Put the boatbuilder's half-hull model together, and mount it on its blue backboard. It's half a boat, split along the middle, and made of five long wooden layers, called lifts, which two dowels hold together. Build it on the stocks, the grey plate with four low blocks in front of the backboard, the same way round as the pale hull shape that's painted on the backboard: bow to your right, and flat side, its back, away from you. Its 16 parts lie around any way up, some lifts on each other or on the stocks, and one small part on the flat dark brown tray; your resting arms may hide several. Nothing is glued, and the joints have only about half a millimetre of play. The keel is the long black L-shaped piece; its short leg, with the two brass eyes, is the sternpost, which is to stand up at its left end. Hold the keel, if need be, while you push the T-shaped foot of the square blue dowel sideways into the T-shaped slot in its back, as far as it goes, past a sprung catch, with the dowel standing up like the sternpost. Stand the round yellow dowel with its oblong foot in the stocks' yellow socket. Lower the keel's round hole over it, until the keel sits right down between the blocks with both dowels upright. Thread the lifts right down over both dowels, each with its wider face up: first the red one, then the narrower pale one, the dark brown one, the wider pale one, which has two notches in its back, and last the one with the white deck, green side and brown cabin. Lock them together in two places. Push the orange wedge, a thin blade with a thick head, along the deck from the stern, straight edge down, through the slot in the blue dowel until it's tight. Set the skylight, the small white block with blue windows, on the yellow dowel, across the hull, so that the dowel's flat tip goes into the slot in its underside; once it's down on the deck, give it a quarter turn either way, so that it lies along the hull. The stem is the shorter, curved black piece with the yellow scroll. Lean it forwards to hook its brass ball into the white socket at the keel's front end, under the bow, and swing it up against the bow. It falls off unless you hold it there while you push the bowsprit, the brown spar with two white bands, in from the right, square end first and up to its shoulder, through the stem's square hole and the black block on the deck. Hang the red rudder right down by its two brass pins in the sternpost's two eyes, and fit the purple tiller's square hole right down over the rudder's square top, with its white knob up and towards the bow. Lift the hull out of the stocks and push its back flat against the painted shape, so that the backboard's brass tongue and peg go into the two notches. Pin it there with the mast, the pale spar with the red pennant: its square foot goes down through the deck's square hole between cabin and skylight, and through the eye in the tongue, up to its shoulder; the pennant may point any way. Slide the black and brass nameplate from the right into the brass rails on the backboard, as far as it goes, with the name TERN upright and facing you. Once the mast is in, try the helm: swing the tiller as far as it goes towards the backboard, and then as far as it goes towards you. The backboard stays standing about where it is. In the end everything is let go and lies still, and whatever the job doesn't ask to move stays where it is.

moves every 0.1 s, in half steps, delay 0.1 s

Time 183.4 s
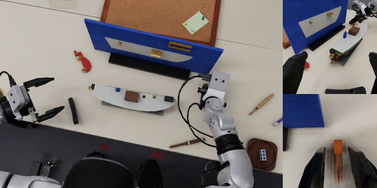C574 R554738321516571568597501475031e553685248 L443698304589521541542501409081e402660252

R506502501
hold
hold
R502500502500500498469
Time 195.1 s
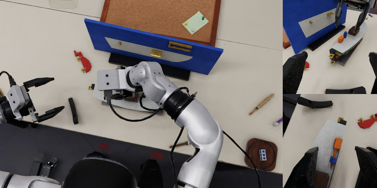C574 R476709309442581503483484597051e530663273 L443698304589521541542501409081e402660252

R502500489536440458500
R500498490536440458500
R496496491538438457500
R492498493538440459500
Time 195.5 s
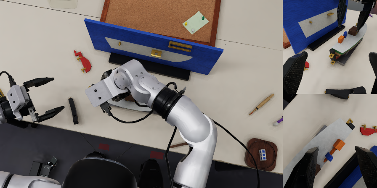C574 R475707307461592504445474579051e526657273 L443698304589521541542501409081e402660252

R495502497538442459500
R496506499538442457500
R505514505537444451500
R514520509536448447500
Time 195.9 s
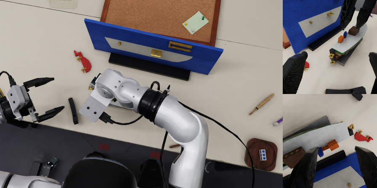C574 R472705306480597515415475547051e520652273 L443698304589521541542501409081e402660252

R524522515530460451500
R528520518525470456500e480504502
R526514517518482468500e488508503
R520510516513488477500
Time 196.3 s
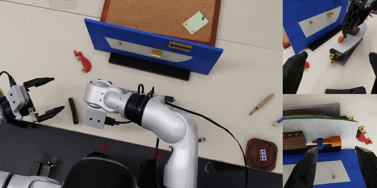C574 R474708308500596529403493522051e514651273 L443698304589521541542501409081e402660252

R512508510508494488500
R510506508505496493500
R510504508
R510504508
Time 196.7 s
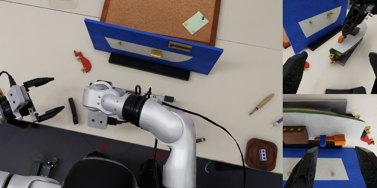C574 R475708309504595532401499517051e513651273 L443698304589521541542501409081e402660252

R510504508
R508504509
R505502505
R505502503
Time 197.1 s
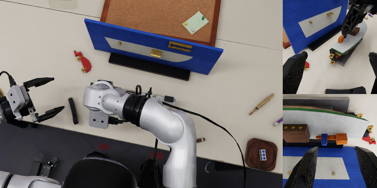C574 R476708309505594533401500517051e513651273 L443698304589521541542501409081e402660252

hold
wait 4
R501510504500502500500
R502518510
R503522514502504500500
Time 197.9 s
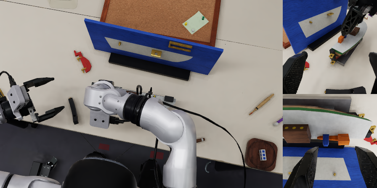C574 R477710310506594533402500517051e513652273 L443698304589521541542501409081e402660252

R500512510
R499510506
R500510508
R500514508
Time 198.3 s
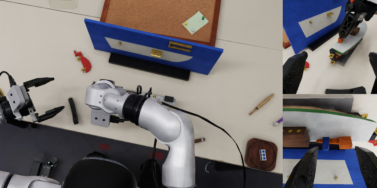C574 R477712311507594533402501519051e513654274 L443698304589521541542501409081e402660252

R500514508
R499514506
R499510504
R498504502
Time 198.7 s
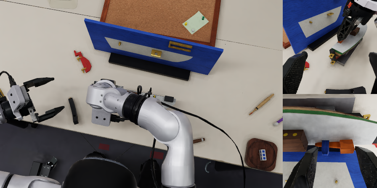C574 R477715312507594533402500519051e512655274 L443698304589521541542501409081e402660252

hold
hold
R498500500500500500460
R498500500500500500460
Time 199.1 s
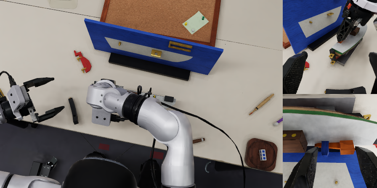C574 R477715312507594534402501519045e512656274 L443698304589521541542501409081e402660252

R498500500500500500462
R498500500500500500463
R498500500500500500463
hold
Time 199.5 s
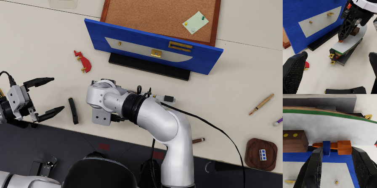C574 R478715312508594533402501519038e512656274 L443698304589521541542501409081e402660252

hold
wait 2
R498500498500500502515
R498500498500500502515
R498500498500500500513
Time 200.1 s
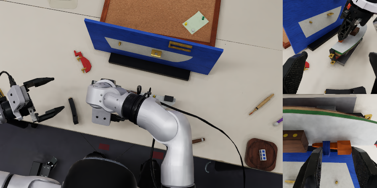C574 R477715312507594534402500519044e512656274 L443698304589521541542501409081e402660252

R504498499
R504498499
R504498501
hold
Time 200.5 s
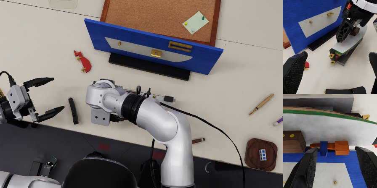C574 R477715312507594534402500519052e512656274 L443698304589521541542501409081e402660252

hold
hold
R500494498
R499488496
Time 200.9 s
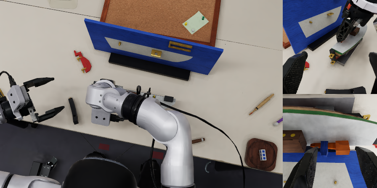C574 R477715312507594534402501519052e512656274 L443698304589521541542501409081e402660252

R498478490
R495470485
R495470485
R492474483
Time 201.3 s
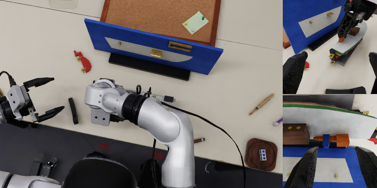C574 R477711311508593535402501519052e512653274 L443698304589521541542501409081e402660252

R493484487
R496494493
R497500497
hold
